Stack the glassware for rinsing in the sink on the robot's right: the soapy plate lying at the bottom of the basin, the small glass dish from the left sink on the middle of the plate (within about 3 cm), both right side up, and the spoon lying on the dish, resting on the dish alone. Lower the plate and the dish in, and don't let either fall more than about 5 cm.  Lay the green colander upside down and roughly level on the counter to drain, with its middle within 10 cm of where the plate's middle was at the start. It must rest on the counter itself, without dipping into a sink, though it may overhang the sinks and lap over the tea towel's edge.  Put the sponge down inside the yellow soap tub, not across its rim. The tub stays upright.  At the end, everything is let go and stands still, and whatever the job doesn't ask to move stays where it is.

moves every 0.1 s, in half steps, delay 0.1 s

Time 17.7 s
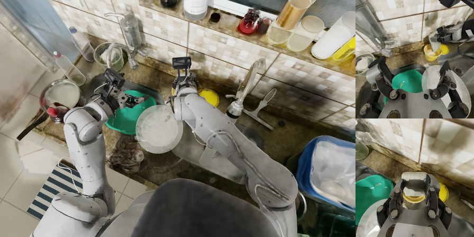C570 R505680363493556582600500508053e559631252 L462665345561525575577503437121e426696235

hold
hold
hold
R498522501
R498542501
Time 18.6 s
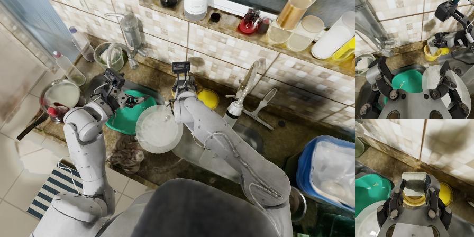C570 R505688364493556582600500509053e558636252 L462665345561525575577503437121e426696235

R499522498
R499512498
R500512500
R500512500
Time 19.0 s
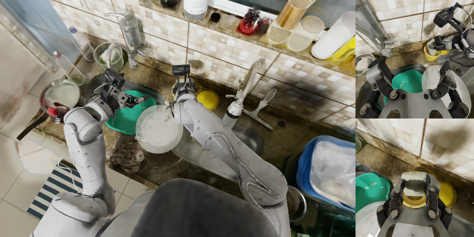C570 R505692364493556582600500509053e557638251 L462665345561525575577503437121e426696235

R500516500
R498516501
R500510500
R499504498500500500534
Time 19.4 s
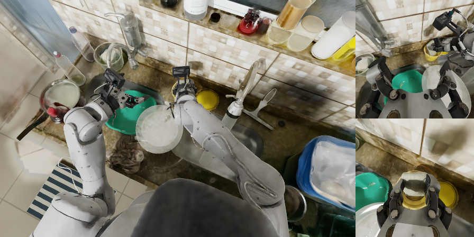C570 R505694364493556582600500508053e556640251 L462665345561525575577503437121e426696235

R500500500500500500534
R500500500500500500528
R500500500500500500509
hold
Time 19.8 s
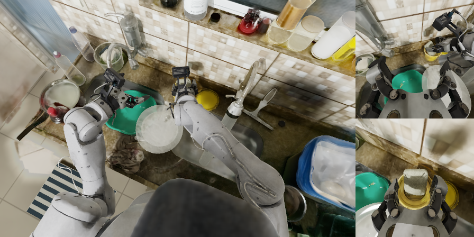C570 R505695364493556582600500509085e557640251 L462665345561525575577503437121e426696235

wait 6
R502478480
R502456458
R504452462
R507460458499500507500
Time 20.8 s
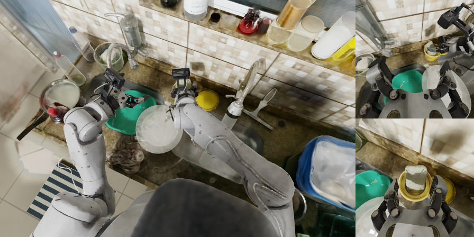C570 R505690358493556582600499508086e562637251 L462665345561525575577503437121e426696235

R508464447495502513500
R507476449491504521496 L516510476490504491482
R509488458489504526500 L532518450479506485482
R508498473491504521500 L526518459483506490488
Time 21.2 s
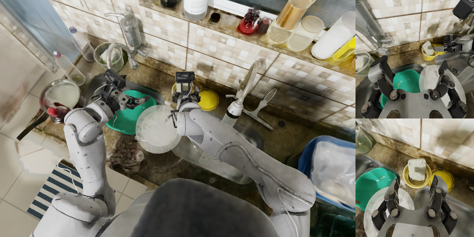C570 R505684349488559580599511507084e572636248 L464666342563526573576496435110e426696234

R508502473489506522495 L528516458482506488479
R506504463488506529495 L533524448476506484481
R506504472491504521500 L526518457484506487488e480496467
R509506468489504522500 L518514469480506489490e462494485
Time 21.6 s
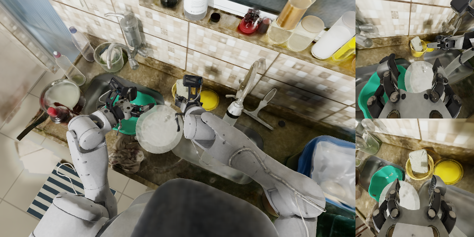C570 R506684343481562576596527502079e579640244 L470670333569529566572479434086e427696228

R507504458486506529500 L514518471472506490491
R511506454486508534493 L514514475468506490489
R509506453486508534493 L511510480467506488493e453490517
R509508453486506534492e539530463 L511508485469506487491e440486518
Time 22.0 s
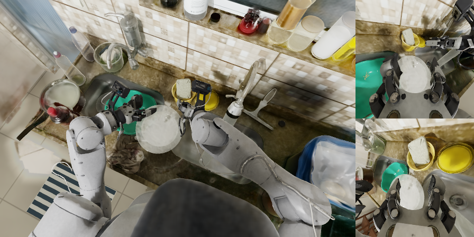C570 R507685334470564571588547495074e586647238 L473672327575535557567459438074e422695228

R508510456486506534495e536528461 L508516482468506491494
R509512458485508532493 L509516481468506490491
R504512457484508535495 L510510483469506487494e460486514
R501516456486506534493 L508510484469504487491e449482512
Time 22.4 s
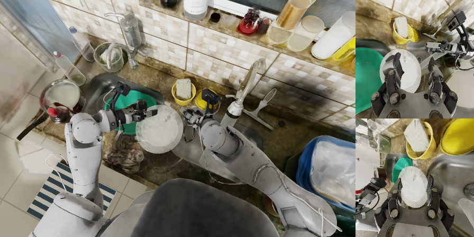C570 R508687325458562566574566485066e593654230 L475674324580540544559439448063e415694232

R503518455486506534495 L506518482468506490494
R500528446490510528488e524538447 L507514484472506490491
R497534441496514523490e523540439 L506508489477504492494e465484510
R492540432498510520494 L506506489478504494500e454478508
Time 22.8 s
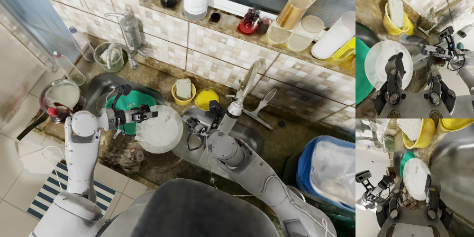C570 R508690316449556565557579476055e596663220 L477676321585541532551424461053e409691234

R490546433498510520489 L504514488476504495494
R488548440498512522490 L506512489477504492494
R485548443496510521494 L506508489482504492500e467482505
R492536460496506512500 L504504494489502494500e456476503
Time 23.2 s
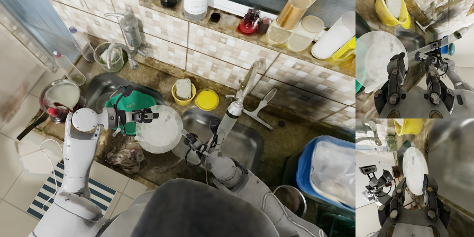C570 R505698305446548569542587472043e598672208 L478678318589540523546415472046e404689236

R493528468497506510490 L499512492488502498494
R493524473499506509490 L501510493487502499494
R490526471497504510494 L504506494488502498500e472482505
R493520477499504507500 L502502495492502497500e465476504
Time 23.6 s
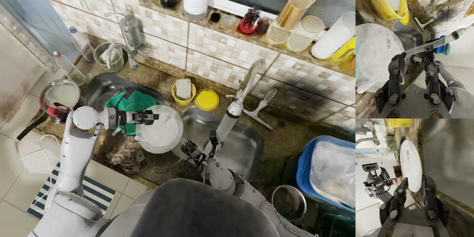C570 R504703298445544571534589470034e598676201 L479678317590539519543412479041e398686236

R496516480500504504500 L500508494493500499500
R495512483500502504500 L500506496494500500500
R497512486498502505500 L501504497496500500500e482486503
R497510488500502504500 L501502497495502498500e478484505
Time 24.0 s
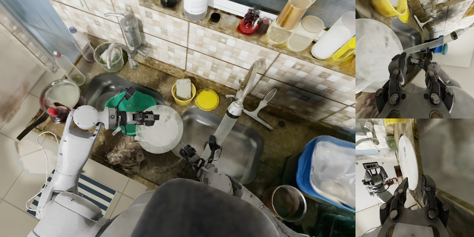C570 R503706295445543572529590469033e597678198 L479679316591539517541411483041e394683237

R497510488500502504500 L498506496
R497510488500502504500 L499506498496500500500
R499506492 L502504499
R500504496 Le492494501
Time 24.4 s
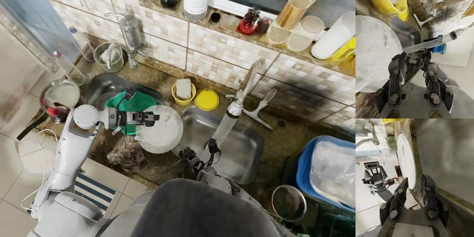C570 R502708293445541573526591469033e597679196 L479679316591538515540410485041e392681237

Le492494501
hold
hold
hold
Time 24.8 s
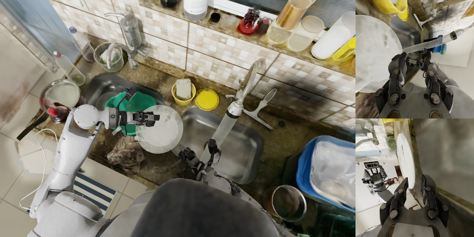C570 R502708293445541573526591468033e597679196 L479679316591538515540410486041e391681237

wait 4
R488504513
R478510524
R480506521
R483504518502500499500
R484504519
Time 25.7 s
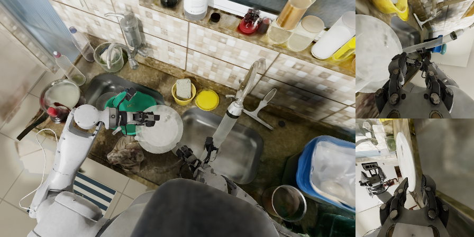C570 R499710296445541573526591469033e594681199 L479680316591538515540410486041e391681237

R482504518
R488500513
R491500510
R492502512
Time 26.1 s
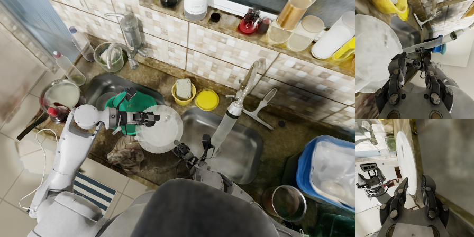C570 R497710299445540573526592469033e592682201 L479680316591538515540410486041e391681237

R490502513
R487502512
R487502512
R493500509
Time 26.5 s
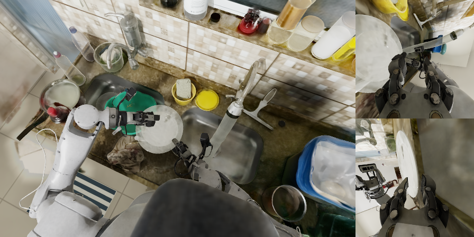C570 R494711300445540573526592469033e590683203 L479680316591538515540410486041e391681237

R498500505502500499467
R501500502502500499467
R501500502500500500481
R501502502497500499492
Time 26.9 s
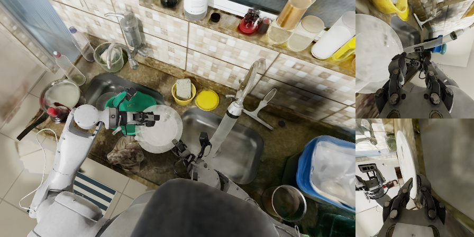C570 R494711301445539574526592470009e589683204 L479680316591538515540410486041e391681237

R501502502497500499492
R501502502500500500492
hold
hold
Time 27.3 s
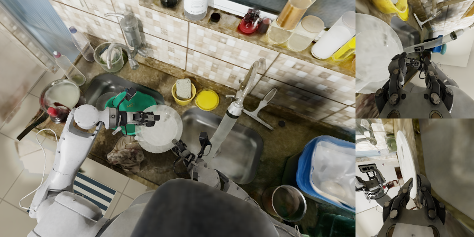C570 R494711301445540573526592470009e589683204 L479680316591538515540410486041e391681237

hold
hold
R509476501503504501492
R518450501506510504492
R525434498510512509493
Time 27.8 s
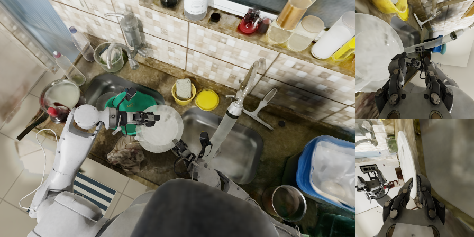C570 R496706302447538576524592470006e590683202 L479680316591538515540410486041e391680237

R529436492511512511495
R544452482510514509500 Le486488502
R552454474511512511500 Le484486502
R537470479507506508500
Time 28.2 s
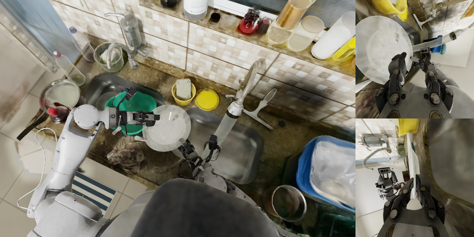C570 R503699299452532582518595473005e594682197 L479679316591538515540410486041e390680238

R540478477507508508497
R551476471510510509497e524486438
R540480477509506505497
R538484478507506506497 L504508483491506495500
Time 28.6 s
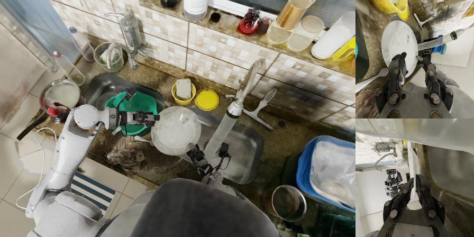C570 R513698294457527586513596476005e599678186 L479680316591538515540410486041e390679237

R540478475509508507497 L505518470485512491500
R540480477509508505497 L505522470484512492500
R520482485506502504497 L504514483490506496500e486488502
R517480489506502504497 L503510486492504497500e484484502
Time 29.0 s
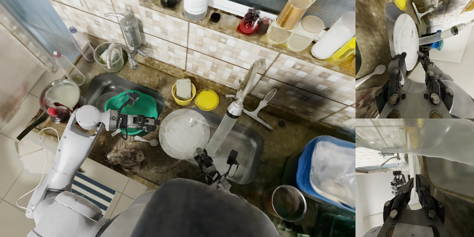C570 R520697290460524588509597478005e602675179 L480682311594534506535407491041e390679237

R517478489507504506497 L501512482493506499500
R518480491506504504497 L502512484492506497500
R514482492506502504497 L504508488492506497500
R512480493506502504497 L503508490495504498500e489488505
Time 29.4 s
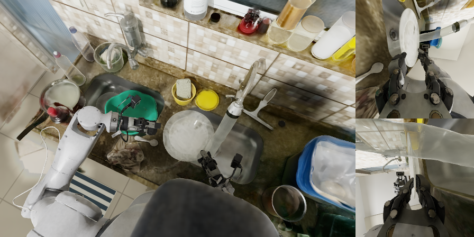C570 R524696287462522590507598480005e604673175 L481684308595533500533406495041e388678237

R510480494505502502497 L503504490497504497500e484486504
R508480494506502504497 L500508489495504498500
R508478494506500504497 L501508491493504499500
R505482496 L501506493
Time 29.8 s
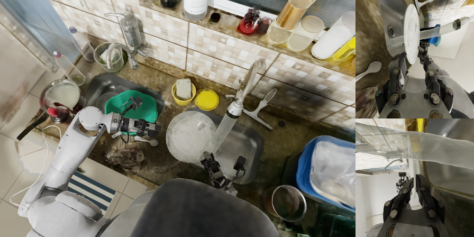C570 R527696286463520591506598480005e605671173 L481686306595530496530405497041e386676238

R500480500
R496480502506500504497 Le491490504
R496480502506500504497 Le491490504
R496482502
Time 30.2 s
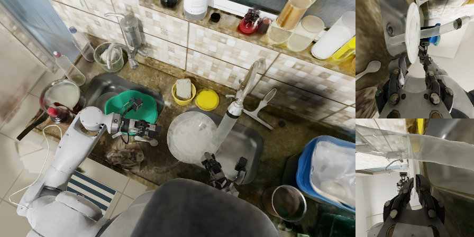C570 R528696285463520591506598481005e606670172 L481686305595530495530405498041e386676238

R496484502
R496486502
R499492503
R498494501
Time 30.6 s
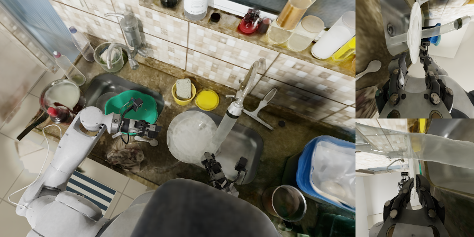C570 R528694285463518591505598482005e606670172 L481686305595530495530405498041e386675238

R498496501
hold
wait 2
L516516498497500497500
L528530495495500493500
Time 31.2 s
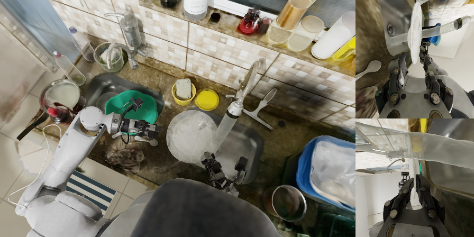C570 R527694285462517591505598483005e606670172 L482687305595530495530405498041e386675238

L523522497496500495500
L522514500
L526514500499498498500
L527514498
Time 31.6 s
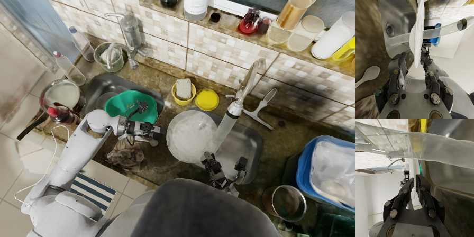C570 R527694285462517591505598483005e606670172 L487691305596528495528404500041e388678239

L517508499
L514504503
L516504502
L515504500
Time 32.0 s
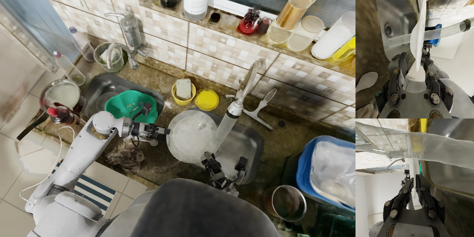C570 R527694285462517591505598483005e606670172 L490693304596527495527404501041e390679239

L515504500
L515504500
L515504500
L510502503
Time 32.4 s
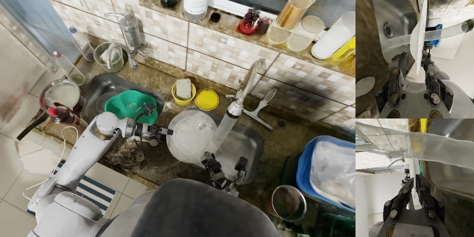C570 R527694285462517591505598483005e606670172 L494694304596527495527404501041e391680240

L503500503497500499460
L502500504498500501460
L503500501500500500473
L501500502500500500493
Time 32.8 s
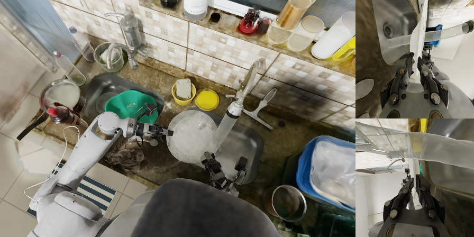C570 R527694285462517591505598483005e606670172 L494694304596527494527404502006e392681240

L500502500
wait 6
R500500500500500500530
R500500500500500500530
R500502500499500498522
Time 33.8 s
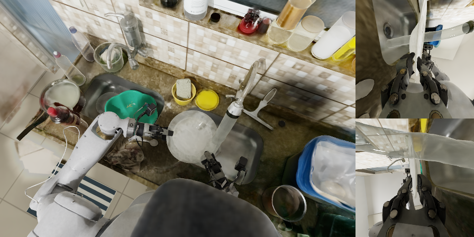C570 R527693285462517591504599483021e606670172 L494695304596528495528404502005e392681240

R502506499497500499505 L502494499
R502506499 L502494499
R502504499 L500494500
R501504497 L500496500
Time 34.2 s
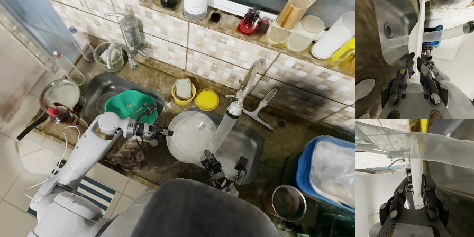C570 R527693285462517591504598483034e606670172 L494695304596528495528404502004e392681240

hold
hold
R519494477494500496500
R536486457488500492500
R537484459489500489500
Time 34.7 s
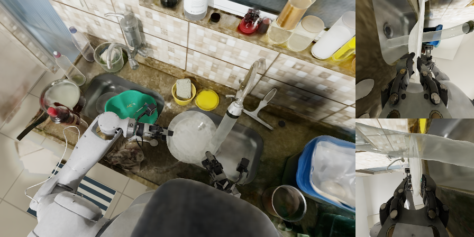C570 R529692283463521590506598480034e608666170 L494694304596527494527404502004e392681240

R538482471495492483500
R544480480500482478500
R550478490503478475500 L529506497503502507497
R553478498505480474500 L558512494505506513497
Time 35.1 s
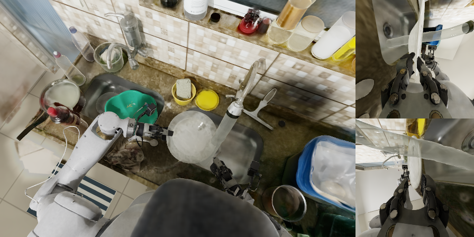C570 R536688277457528586519596479034e613653164 L495695304596529495529404502004e393681241

R540484503503488481500 L553502493506506508497
R539486501503488481500 L556502494504504509497
R540484497502480480500 L566510492504504516497
R540486503503486481500 L555502491506506508497
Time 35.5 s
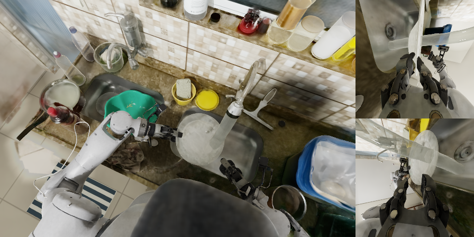C570 R543685276450533580535592484034e615643161 L506698303592538493538408498005e397682247

R541482505503488481500 L555500492506506508497
R540480499502482480500 L565510495506506515497
R538484502504488483500 L554502495506506508497
R536486503504488483500 L552502496504504509497
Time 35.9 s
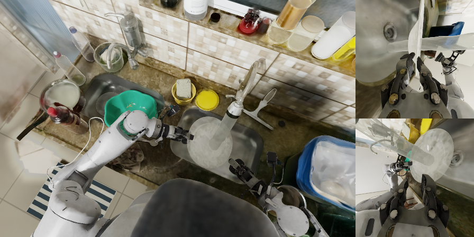C570 R550681275445538574548587491034e615637158 L517700301588547490546412493005e403684254

R534486499503484481500 L553510498503504512497
R538482504504486483500 L553504493504506509497
R523490504503492490500 L532500498504502505497
R519492503503494492500 L527500498503502503497
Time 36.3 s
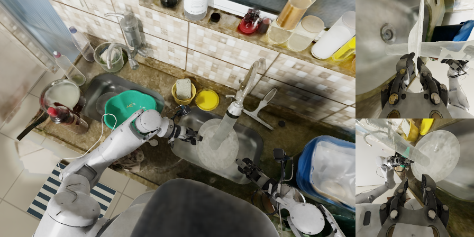C570 R555679275442543569558582498034e615635158 L526701300584553489552415490005e410684260

R517492499501492493500 L528504499502502506497
R520492501501494491500 L530500499502502506497
R516492502501496493500 L523500499502502506497
R513494501502496495500 L521500498
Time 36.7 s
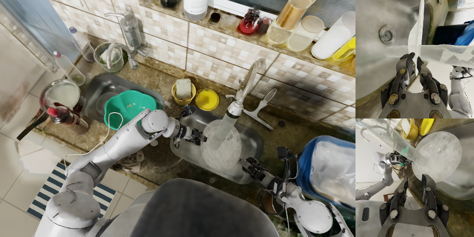C570 R558677274441546566562578502034e615635158 L531702300582557489556418488005e414684263

R513496501502496495500 L519500499501502502497e523506504
R512496502500496494500 L519502499502502504497
R512496502500496496500 L517500499
R510496503501496497500 L515498500
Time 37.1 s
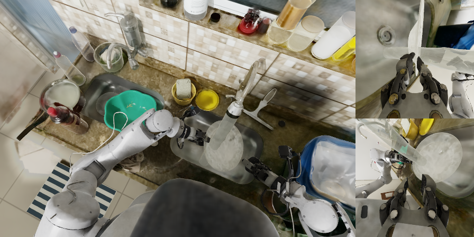C570 R560676274440548564565576504034e615635158 L534703299580559488558419487005e418685264

R505500502 L511500500
R503498501 L505498502
L503498503
L503498503
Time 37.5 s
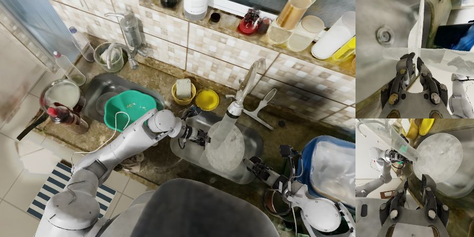C570 R561676274440548564565576505034e615635158 L535703299580559488558419487005e419685265

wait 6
R500502500502494488500 L506530498
R498502501502486480500 L509560496501502502497
R497498503503484481500 L507566491
R498496505504484483500 L509562490
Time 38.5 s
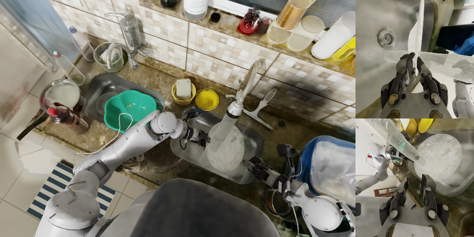C570 R561677274440553560572569510034e616636159 L537710299580559488558420486005e420686264

R497498503503484481500 L510562492498502501497
R497496503504486483500 L507562491
R497496503503494490500 L504536494
R497498503503490486500 L502528495
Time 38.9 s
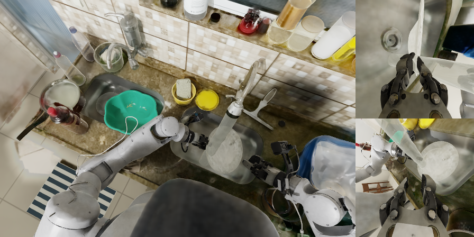C570 R561677274441559555578560519034e616639163 L538721298579560487558420486005e422687262

R496500500502482480500 L503530497
R495496504504486483500 L500530496
R498496505504486483500 L500524496
R496500502501486482500 L499520498
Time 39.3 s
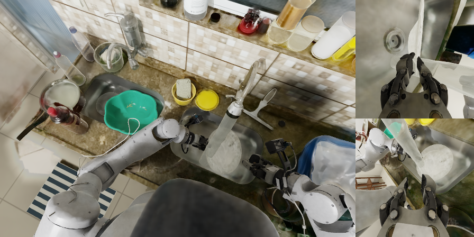C570 R561677274444566550583549527034e617641166 L539726298579560487558420486005e423688261

R495496504503486486500 L498520496
R495496504503490490500 L498514496
R497498503504486483500 L500508496498500501514
R498502501505480474500 L499506498498500501511e508504494
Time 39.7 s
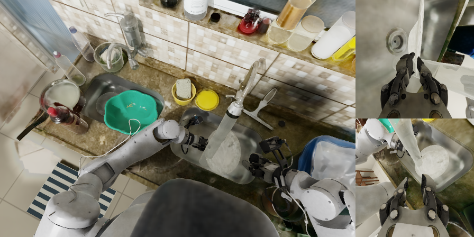C570 R561677274448572546585539536034e617643171 L539729298579560487558420486006e424688260

R494500502504476472500 L499508498500500504525
R493498503504476472500 L497510499499500509518
R493496505504476472500 L498510496500500511531
R493498503504476472500 L499508498502502510522
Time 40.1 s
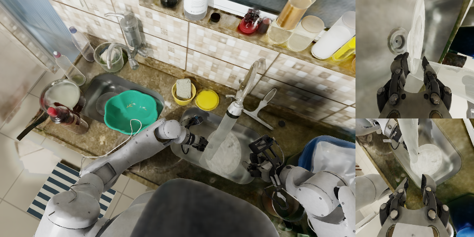C570 R561678273457581540584521550034e617645178 L539730298577563488562422486035e425689260

R493498503506476472500 L498510496501502508531
R492498501505476470500 L497508497501500508520
R492498501503474471500e503480538 L497508497500500506511
R490498502504474472500e502474536 L498504496
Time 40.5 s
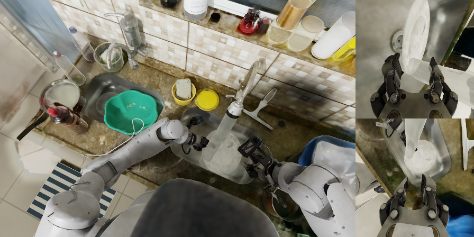C570 R561678273468588535577502564034e617645185 L539731298573567488566426485069e426688262

R497498503505476470500 L497504499
R494498502505476470500 L497506497
R492498501502486484500 L497506497
R491498499501494497500e502484506 L497504497
